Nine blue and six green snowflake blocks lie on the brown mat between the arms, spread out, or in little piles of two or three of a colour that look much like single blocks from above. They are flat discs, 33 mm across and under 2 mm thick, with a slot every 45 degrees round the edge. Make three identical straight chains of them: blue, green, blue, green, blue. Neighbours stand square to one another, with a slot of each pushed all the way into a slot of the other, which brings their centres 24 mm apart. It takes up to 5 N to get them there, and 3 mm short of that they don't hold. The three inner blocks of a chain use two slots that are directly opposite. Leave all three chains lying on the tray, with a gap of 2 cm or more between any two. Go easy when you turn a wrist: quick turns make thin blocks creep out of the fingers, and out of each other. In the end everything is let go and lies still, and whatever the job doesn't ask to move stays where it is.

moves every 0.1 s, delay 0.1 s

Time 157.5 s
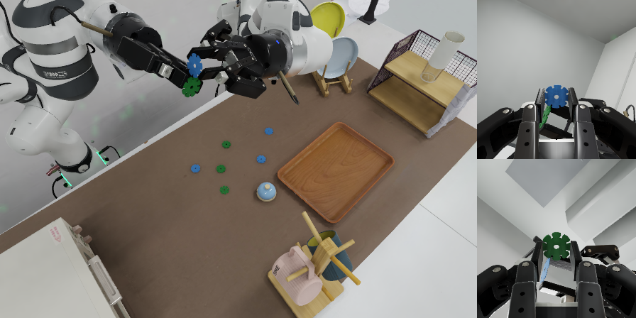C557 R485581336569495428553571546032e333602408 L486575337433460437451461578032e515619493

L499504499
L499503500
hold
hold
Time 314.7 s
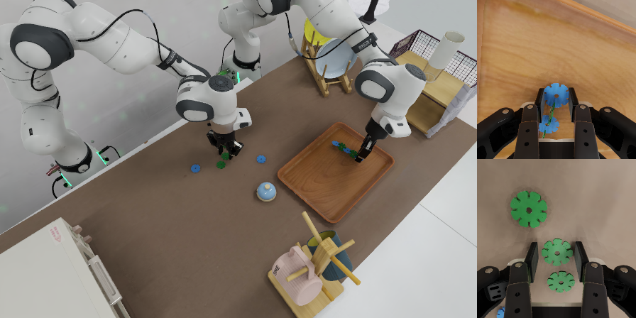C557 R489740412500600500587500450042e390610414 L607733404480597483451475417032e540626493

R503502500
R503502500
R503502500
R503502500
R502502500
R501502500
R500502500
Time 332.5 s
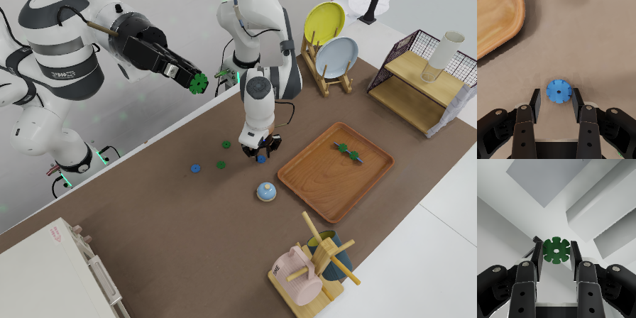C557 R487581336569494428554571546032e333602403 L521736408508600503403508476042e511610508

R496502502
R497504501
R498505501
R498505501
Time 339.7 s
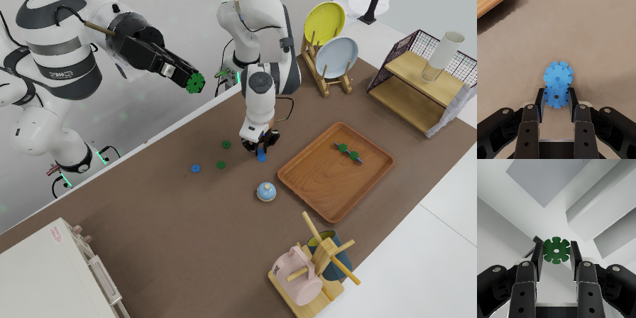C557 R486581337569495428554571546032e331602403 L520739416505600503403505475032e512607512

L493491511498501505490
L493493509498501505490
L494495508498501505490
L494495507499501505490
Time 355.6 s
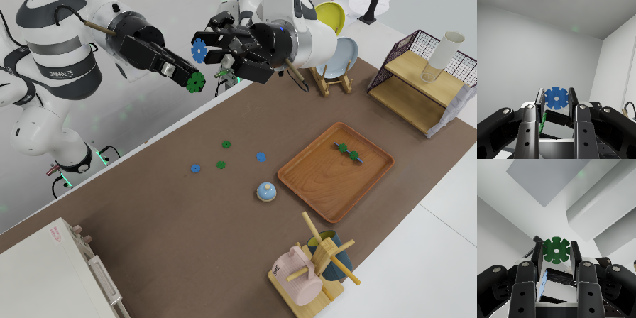C557 R486581337569494428554571546032e331602403 L488570341433457439444475579032e513618495

hold
hold
hold
hold
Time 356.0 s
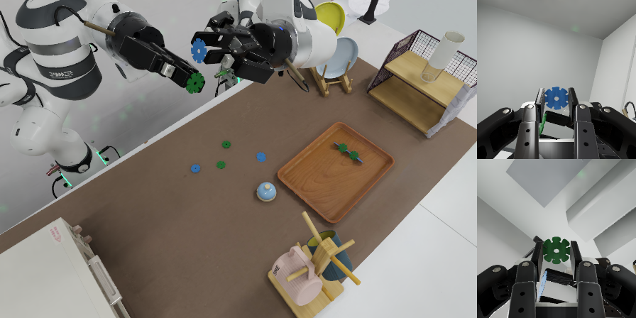C557 R486581337569494428554571546032e331602403 L488570341433457439444475579032e513618495

hold
L500502498500499499490
L500503496500498497490
L500504495500498497490
L500504494500498497490
L500504494500498497490
L500504493500498497490
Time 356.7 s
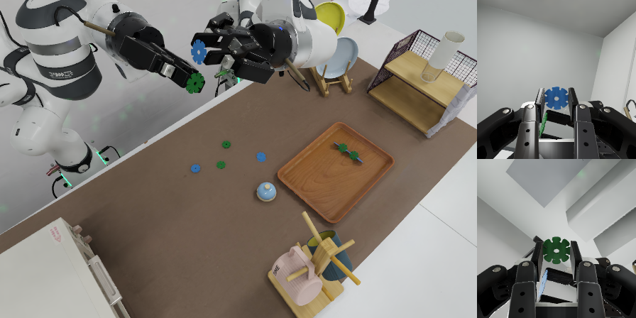C557 R486581337569494428554571546032e331602403 L488571341433458439443477579032e513618495

L500504493500498498490
L500503494
L500503494
L500503494
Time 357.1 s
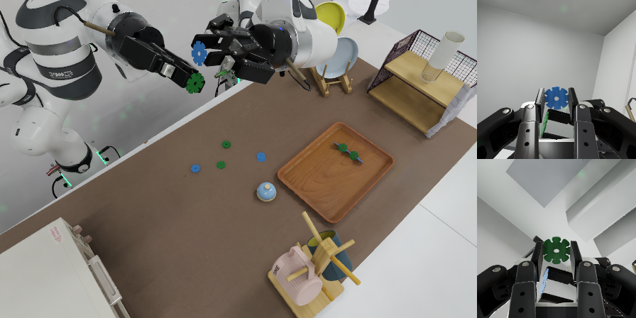C557 R486581337569494428554571546032e331602403 L488571340433459439442478578032e513618495

L500503494
L499502495
L499501496
L498499497
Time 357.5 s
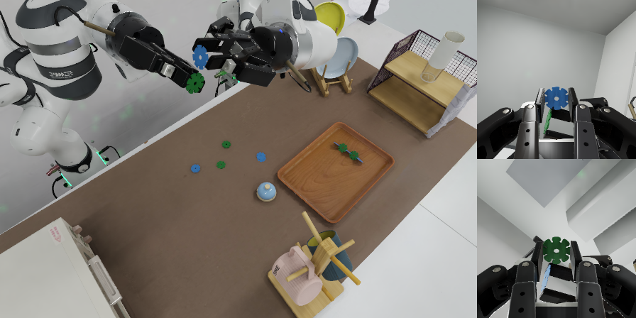C557 R486581337569494428554571546032e331602403 L489572340433459438441478578032e513618495

L498498498
L498498499
hold
hold
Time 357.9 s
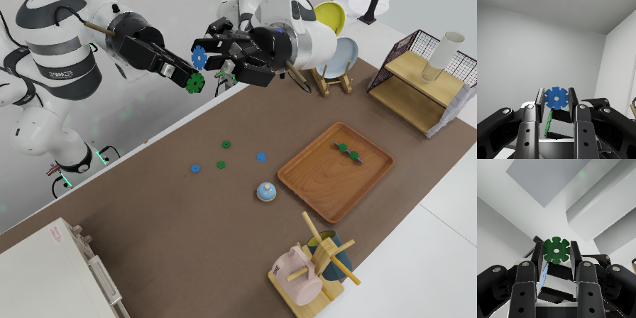C557 R486581337569494428554571546032e331602403 L488572339433459438441478578032e512619494

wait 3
L501503500
L501505500
L500504500
L500503501
L500502501
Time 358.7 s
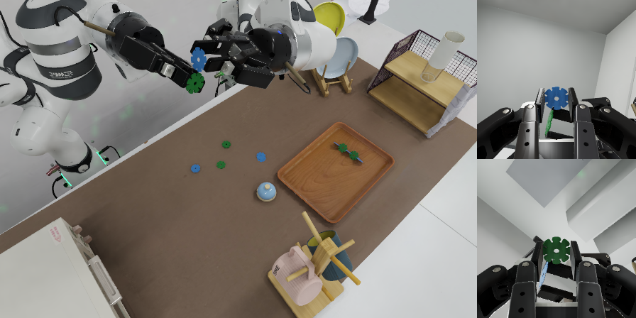C557 R486581337569494428554571546032e331602403 L488572338433459438441478578032e512619494

L500502502
L500502502
L500502502
L500502502
L500501502
L500501502
L500500502
L500499503
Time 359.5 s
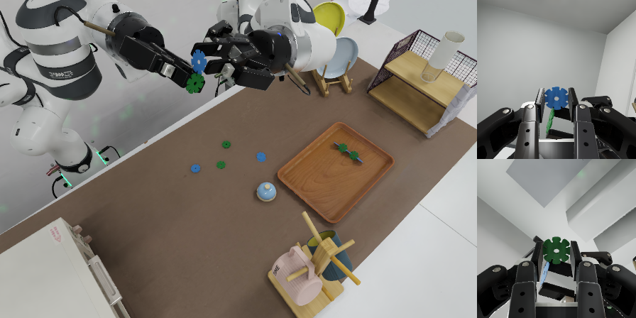C557 R486581337569494428554571546032e331602403 L488573338433460437441478577032e512619494

L500499503
L500498503
L500498503
L500498502
L500499503
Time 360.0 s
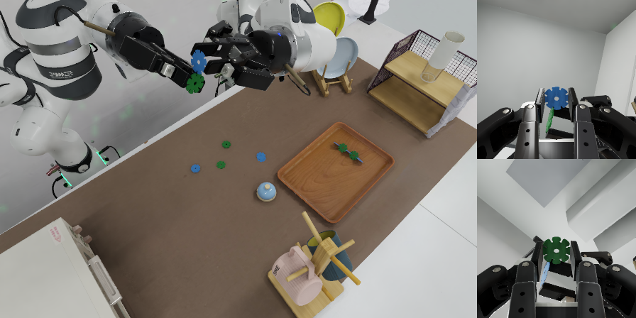C557 R486581337569494428554571546032e331602403 L488573338433460438441478578032e512619494

L500500503
hold
hold
hold
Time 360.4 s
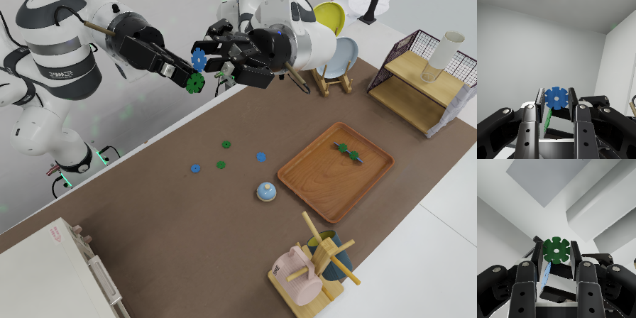C557 R486581337569494428554571546032e331602403 L488573339433460438441478578032e512618494

hold
hold
hold
hold
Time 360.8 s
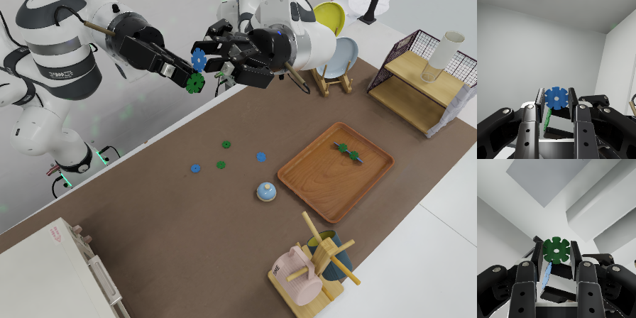C557 R485581337569494428554571546032e331602403 L488573339433460438441478578032e512618495

hold
L500499498
L500499497
L500499497
L500499497
L500499497
L500499497
L500499497
L500499497
L500499497
L500499497
L500499497
L500499497
L501499498
L501499498
hold
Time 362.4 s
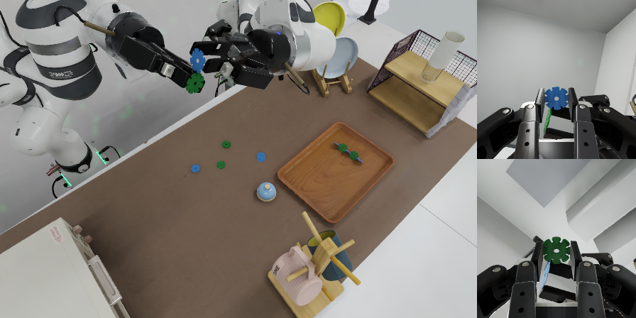C557 R485581337569494428554571546032e331602403 L488573339433460438441478578032e512618494

hold
hold
hold
hold
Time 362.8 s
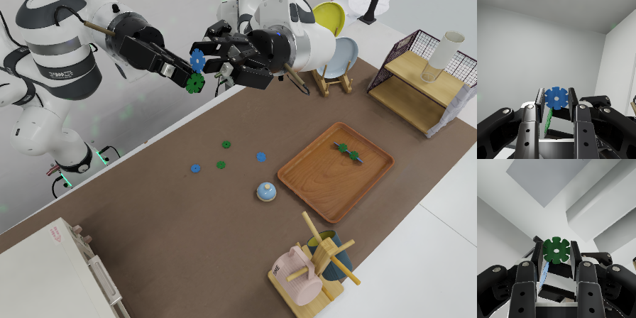C557 R485581337569494428554571546032e331602403 L488573339433459438441478578032e512619494

hold
L501501501
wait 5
L501502501
L500502501
L500502501
L500502501
hold
hold
hold
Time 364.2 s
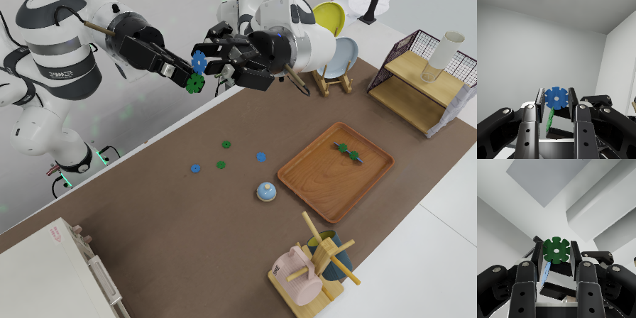C557 R485581337569494428554571546032e331602403 L488573338433459438441478578032e512619494

L499500502
L499499502
L499499502
L500499502
L500499502
L500499502
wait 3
L499502500
L499503499
L499504499
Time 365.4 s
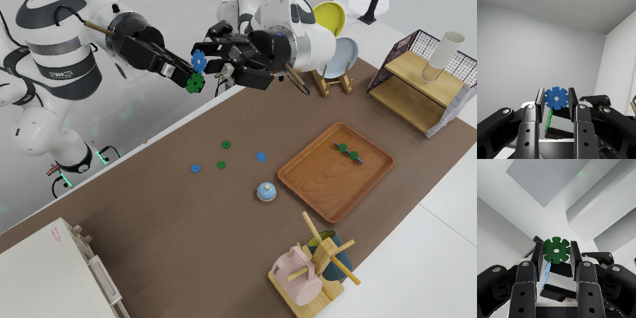C557 R486581337569494428554571546032e331602403 L488573339433459438441478578032e512618494

L498504498
L498503499
L499502499
hold
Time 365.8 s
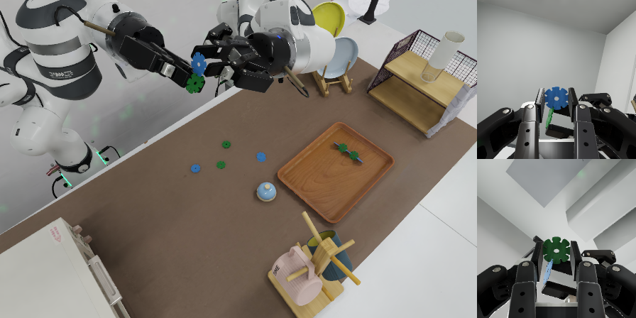C557 R486581337569494428554571546032e331602403 L488574339433460438441477578032e512618494

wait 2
R500500499501500499490 L499500499
R500500499502500498490 L499499499
R500500499500500500490 L498500498
R500500499498500502490 L498501498
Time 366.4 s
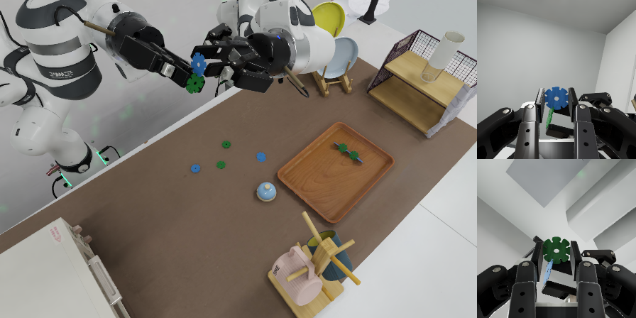C557 R486581337569495428554570546032e331602403 L488574339433459438441478578032e512618494

R500500499499500501490 L498502497
R500500499500500500490 L497504496
R500500499502500498490 L497506495
R500500499503500497490 L497509494
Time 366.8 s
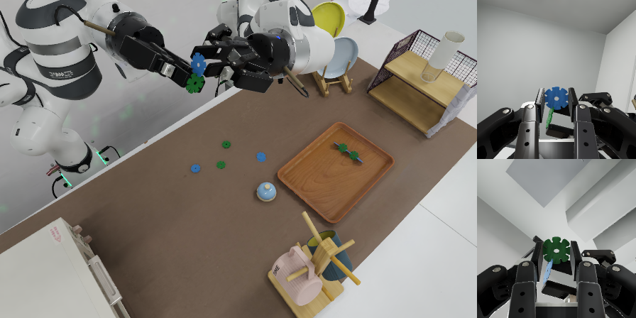C557 R486581337569495428554571546032e331602403 L488574339433459438441478578032e512618494

R500500499500500500490 L497510494
R500500499497500503490 L497512494
R500500499498500502490 L497512494
R500500499500500500490 L498511495
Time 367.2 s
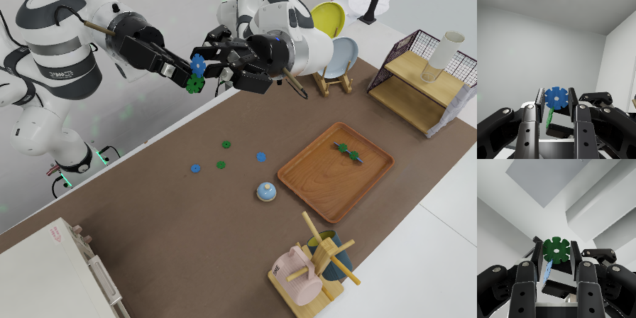C557 R485581337569495428553571546032e331602403 L487575338434458438441478578032e512618494

L499507496
L499504498
L499501499
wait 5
L499503498
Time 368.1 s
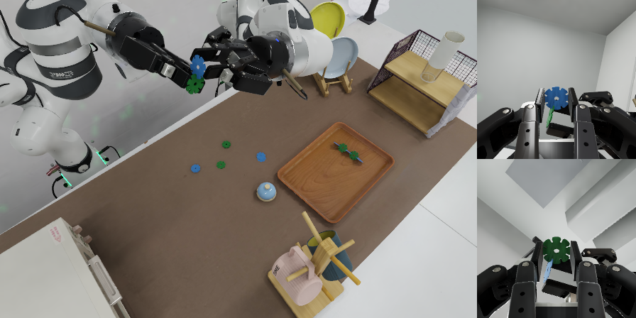C557 R486581337569495428553571546032e331602403 L487575338434458438441478578032e512618494

L499505498
R500499500501500498490 L499508497
R500499500502500497490 L498510495
R500499499499500500490 L498510495
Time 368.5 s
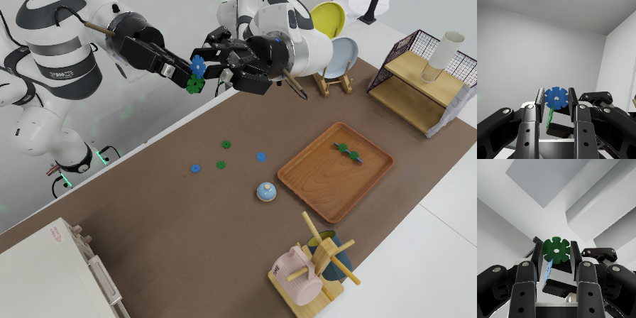C557 R486581337569495428554570547032e331602403 L487575338434458438441478578032e512618494

R500499499495500504490 L498510495
R500499499496500503490 L498510495
R500499499498500501490 L498510495
L499507497
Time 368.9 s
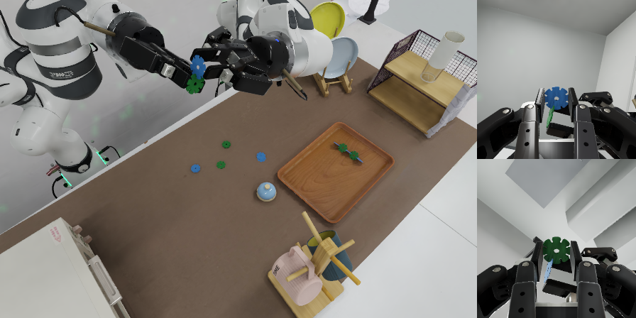C557 R486581337569495428554570547032e331602403 L487575338434458438441478578032e512618494

L499503499
R500498500 L500499501
R500497500 L500498501
R500497500 L500498501
R500497500 L500498501
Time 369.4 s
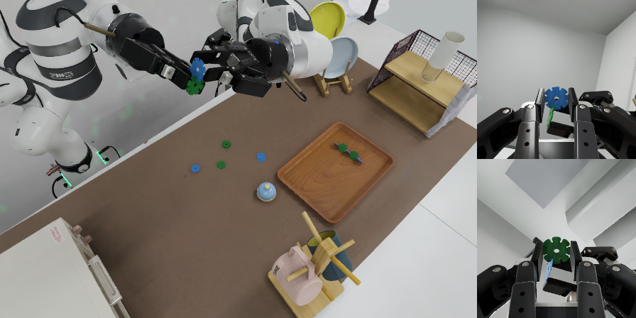C557 R485582337569495428554570547032e331602403 L487576338434458438441478578032e512619494

R500497500
R501498500
R501498500
R501498500
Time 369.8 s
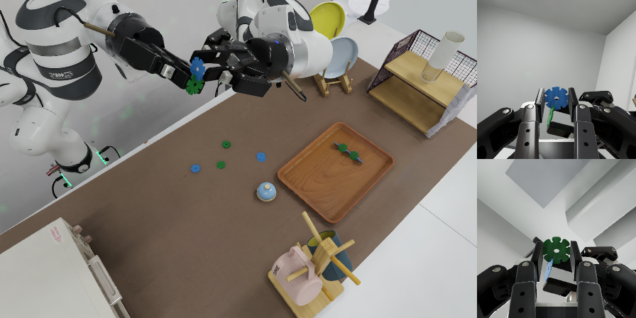C557 R485582337569495428554570547032e331602404 L487576338433459438441478578032e512619494

R501498500
R501498500
hold
hold
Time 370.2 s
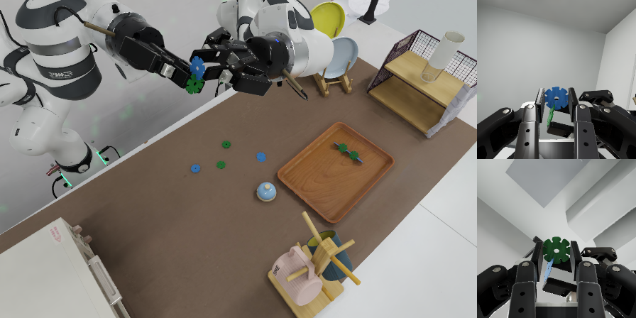C557 R485581337569495428554570546032e331602404 L487576338433459438441479578032e512619494

R501499499501500499490 L500503499501499501490
R501500499502500498490 L500506497502498501490
R501500499503500497490 L499508497501500500490
R501500499504500496490 L499509496500502499490
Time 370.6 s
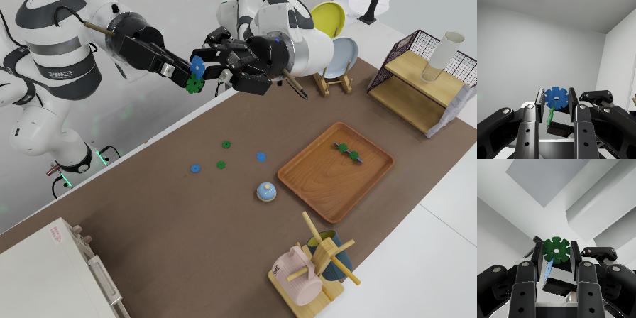C557 R485581337569495428554570547032e331602404 L487575338433459438441478578032e512619494

R501500499499500501490 L499509496501500500490
R501500499494501507490 L499509496501498501490
R500499499495501505490 L499509496501499500490
R500499499499500501490 L499509496
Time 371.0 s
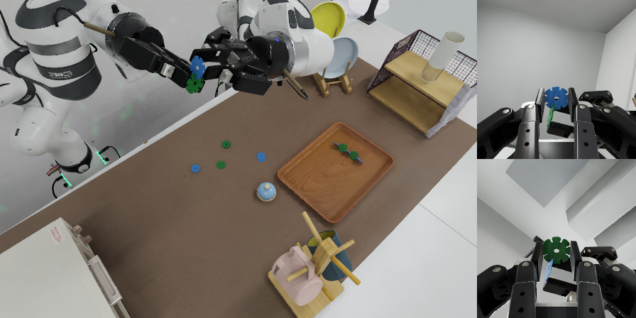C557 R485581337569494428554570546032e331602404 L487576338433459438441478578032e512619494

L499506497
L500504499
L500501500
L500500501
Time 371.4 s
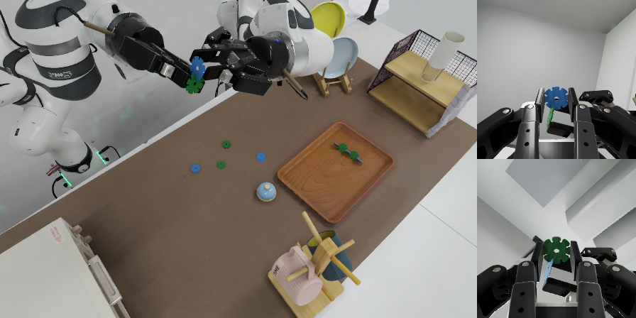C557 R485581337569494428553571546032e331602404 L487576338433459438441478578032e512619494

hold
hold
hold
hold
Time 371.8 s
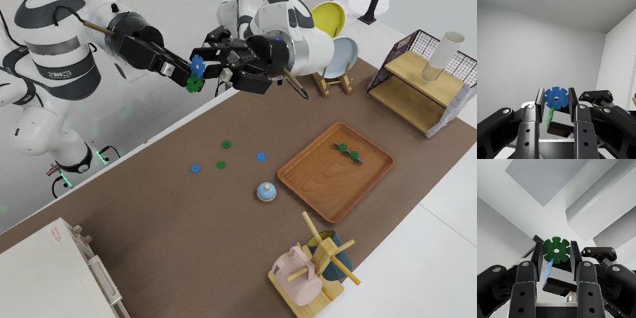C557 R485581337569494428554571546032e331602404 L487575338433459438441479578032e512618494

hold
hold
hold
hold
hold
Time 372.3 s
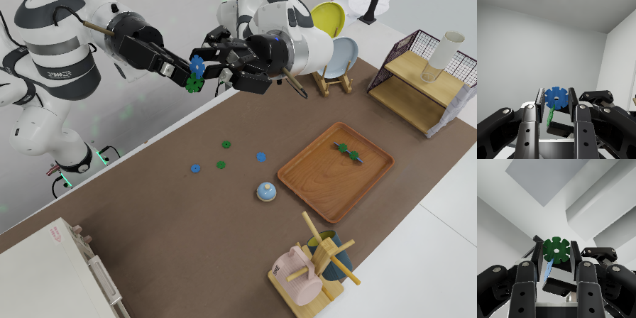C557 R485581337569494428554570546032e331602404 L487575338433460437441478577032e512618494

hold
hold
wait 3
R500500499500501500514
R500500499500501500510
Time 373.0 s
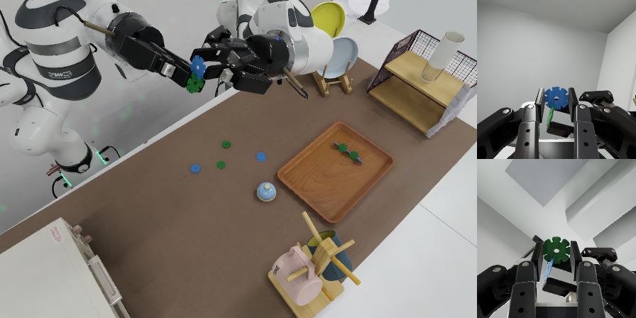C557 R486581337569494428554571546032e331602404 L487575338434460437440478577032e512618495

R500500499500501500510
hold
R502502502 L499498500
R501501501
